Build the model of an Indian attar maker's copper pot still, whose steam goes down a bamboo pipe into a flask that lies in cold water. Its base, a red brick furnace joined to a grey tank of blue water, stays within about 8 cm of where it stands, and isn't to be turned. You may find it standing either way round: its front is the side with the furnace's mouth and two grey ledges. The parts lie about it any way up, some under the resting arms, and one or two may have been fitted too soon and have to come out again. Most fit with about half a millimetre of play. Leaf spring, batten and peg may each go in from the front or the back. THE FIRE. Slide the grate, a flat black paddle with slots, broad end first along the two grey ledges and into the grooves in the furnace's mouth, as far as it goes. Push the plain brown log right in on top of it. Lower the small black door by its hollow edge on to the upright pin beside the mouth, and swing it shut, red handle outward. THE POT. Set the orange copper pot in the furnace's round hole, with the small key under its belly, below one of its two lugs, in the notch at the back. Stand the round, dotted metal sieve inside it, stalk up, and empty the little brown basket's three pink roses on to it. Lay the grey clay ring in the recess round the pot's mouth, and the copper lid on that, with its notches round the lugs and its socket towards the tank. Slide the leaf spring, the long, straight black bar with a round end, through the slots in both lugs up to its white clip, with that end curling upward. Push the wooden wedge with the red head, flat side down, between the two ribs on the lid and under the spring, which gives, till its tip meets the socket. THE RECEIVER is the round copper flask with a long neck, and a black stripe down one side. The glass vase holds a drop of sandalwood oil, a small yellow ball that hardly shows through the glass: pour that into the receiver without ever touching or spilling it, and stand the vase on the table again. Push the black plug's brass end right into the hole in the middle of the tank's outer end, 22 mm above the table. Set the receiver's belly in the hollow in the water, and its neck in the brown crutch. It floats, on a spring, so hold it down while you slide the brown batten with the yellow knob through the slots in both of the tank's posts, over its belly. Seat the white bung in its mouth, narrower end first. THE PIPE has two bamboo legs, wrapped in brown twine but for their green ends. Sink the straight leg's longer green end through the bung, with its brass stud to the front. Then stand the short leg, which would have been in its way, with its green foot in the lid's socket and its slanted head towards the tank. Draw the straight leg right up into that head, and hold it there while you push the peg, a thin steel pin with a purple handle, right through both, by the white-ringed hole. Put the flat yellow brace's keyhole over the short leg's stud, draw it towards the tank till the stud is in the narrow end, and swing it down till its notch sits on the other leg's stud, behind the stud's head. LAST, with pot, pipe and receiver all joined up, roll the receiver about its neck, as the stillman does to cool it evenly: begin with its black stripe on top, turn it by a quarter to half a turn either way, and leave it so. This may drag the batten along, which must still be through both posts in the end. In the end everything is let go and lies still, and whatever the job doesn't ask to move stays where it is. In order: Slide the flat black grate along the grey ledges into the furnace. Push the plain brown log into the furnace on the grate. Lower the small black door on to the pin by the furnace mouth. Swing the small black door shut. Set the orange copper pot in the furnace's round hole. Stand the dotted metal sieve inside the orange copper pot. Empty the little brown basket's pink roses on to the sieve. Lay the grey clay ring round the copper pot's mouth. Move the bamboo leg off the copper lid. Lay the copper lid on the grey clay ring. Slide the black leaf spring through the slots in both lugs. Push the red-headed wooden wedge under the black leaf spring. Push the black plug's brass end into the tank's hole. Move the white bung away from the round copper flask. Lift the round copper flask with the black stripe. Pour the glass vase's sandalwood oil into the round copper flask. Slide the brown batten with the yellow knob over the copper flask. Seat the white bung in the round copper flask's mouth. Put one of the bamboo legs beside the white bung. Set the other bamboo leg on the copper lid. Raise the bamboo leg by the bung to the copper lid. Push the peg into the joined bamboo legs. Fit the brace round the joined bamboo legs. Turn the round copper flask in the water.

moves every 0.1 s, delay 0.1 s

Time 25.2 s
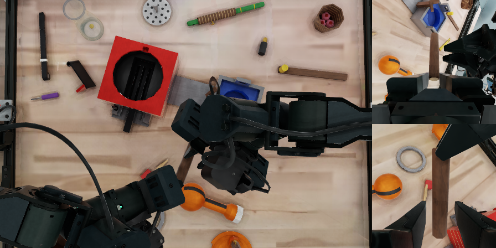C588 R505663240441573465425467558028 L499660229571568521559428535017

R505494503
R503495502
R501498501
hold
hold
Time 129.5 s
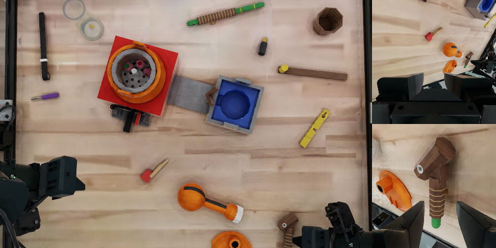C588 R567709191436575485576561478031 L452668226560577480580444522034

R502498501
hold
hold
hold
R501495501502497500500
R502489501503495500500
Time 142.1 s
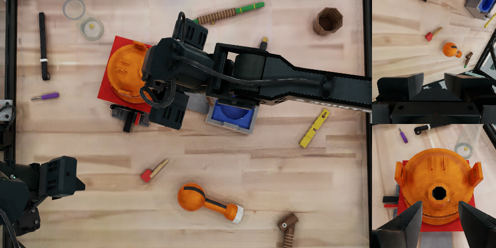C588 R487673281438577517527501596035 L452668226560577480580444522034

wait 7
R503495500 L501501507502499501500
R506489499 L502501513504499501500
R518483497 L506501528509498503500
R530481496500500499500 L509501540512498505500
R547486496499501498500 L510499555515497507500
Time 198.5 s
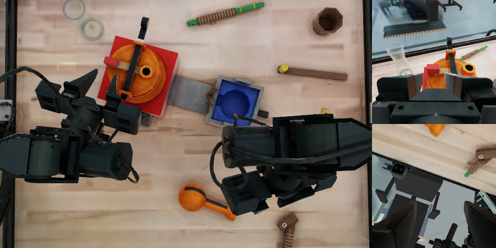C588 R537665217492575434592530523046 L464672280523551583596501473035

R445529495498482524500
R456541500500480526500
R467545505502479527500
R486550508506478528500
R498553510507477529500
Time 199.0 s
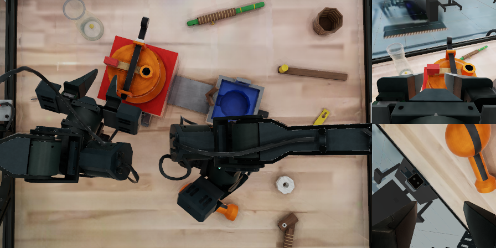C588 R515686217483569430554566552045 L464672280523551583596501473035

R506547506507479524500
R509540502506483518500
R507528497504490510500
R504522494502493506500
R501514494501496502500
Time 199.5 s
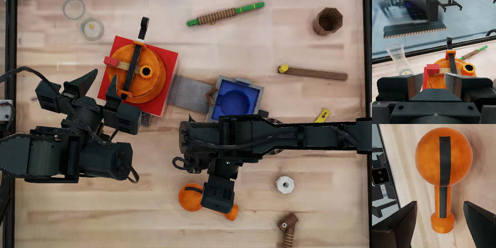C588 R518704217482570431519572567045 L464672280523551583596501473035

R501509496
R500503497
hold
hold
hold
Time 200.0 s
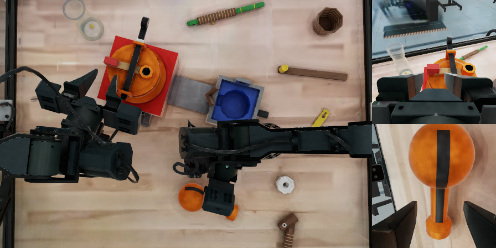C588 R518706216483570430517572568045 L464672280523551583596501473035

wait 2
R499504496
R498508492
R496512489
R497513488
R498509490
R499506495
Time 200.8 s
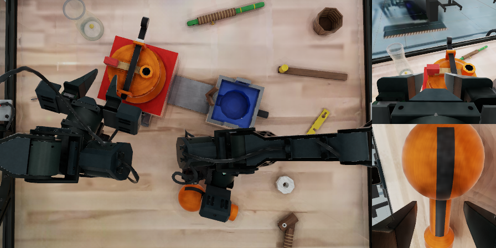C588 R517710212483570430517572568045 L464672280523551583596501473035

R500503497500500500460
R500502499500500500460
R500500501500500500469
R500500500500499500479
R501500500499500500479
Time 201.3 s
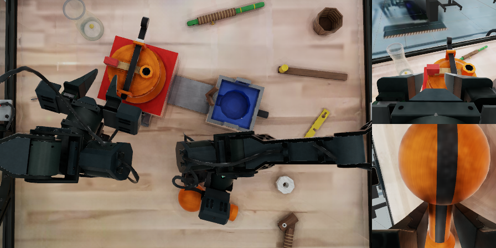C588 R516711211483570431517572568023 L464672280523551583596501473035

R500500500499500500478
hold
hold
hold
hold
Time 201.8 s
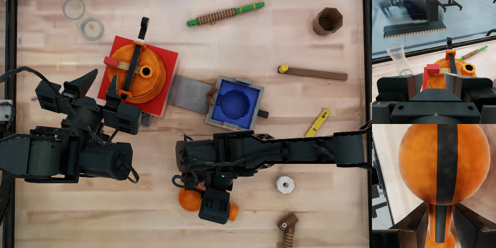C588 R516711211483569430517572567023 L464672280523551583596501473035

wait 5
R501494500 L499495498498500499500
R500487500 L498490497498500497500
R499478501504496508490 L494490501494496490500
R497471502508492516490 L491493507491492484500
R495474505514487527490 L488497516486484476500
R495480506518483533490 L486501521484480470500
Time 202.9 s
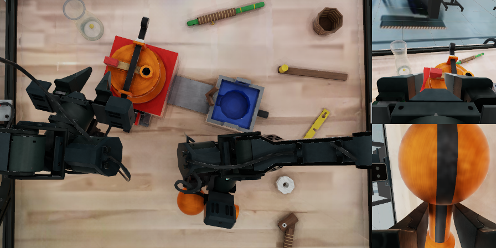C588 R516703212478571434502568573023 L461668282525554580597482481035

R493485508522481536490 L484504524482477466508
R491484508524480537490 L483506524482476465508
R491485509526481537490 L482505523483476465509
R491486509527482536490 L482505522483476464505
R491486509528483535490 L481505519483477464506
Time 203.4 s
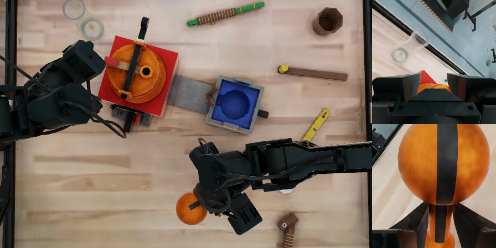C588 R512695215452572450445520581023 L452670293528560575567432529045

R490484510530484535490 L481505518483477464500
R490483510532486534490 L481507515483478463507
R490481510533487533490 L482507514484479463505
R491480510535489532490 L484509512483480463507
R492478510536491532490 L485510511482481462500
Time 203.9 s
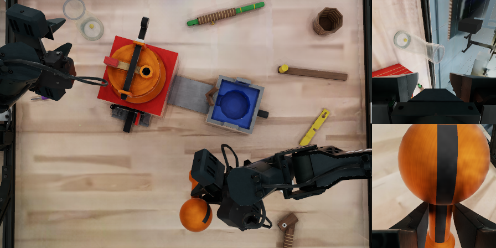C588 R507687219425557468435445553023 L443674301538559571498423564054

R492476511538495531490 L488514510480482462500
R493475511539497530490 L491516510479484463500
R494474512540500528490 L496517509478487466500
R495473512541503527490 L499519510478490468500
R498475512539507523490 L503519511482493474500
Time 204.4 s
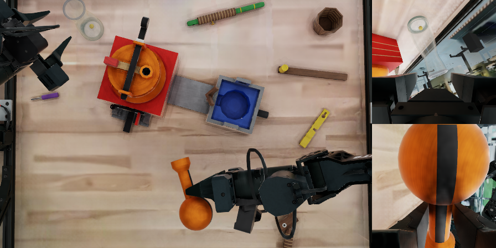C588 R503676224404526488475404493023 L438681306553553566440469574057

R500476513537510521490 L505521511485495480500
R503481512530511516490 L508517509491498489500
R504485510525511513490 L507513508496499494500
R504489508518509509490 L506509504
R503492507514507505490 L503506503
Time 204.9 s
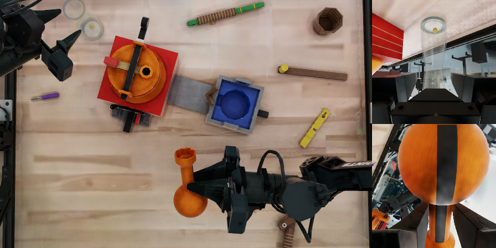C588 R504667229400496509498417444023 L440689311562549561431499572057

R502494504508504503490 L501503501
R502497502504503502490
R501498501
hold
hold
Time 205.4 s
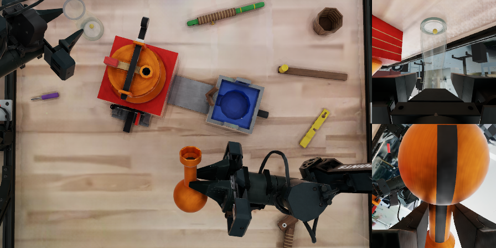C588 R504665230401490514498423436023 L441690312562549561431499572057

R500498501
R500498501
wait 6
L504503504
L509506507499501500500
L511508510
L513508512
L510506508
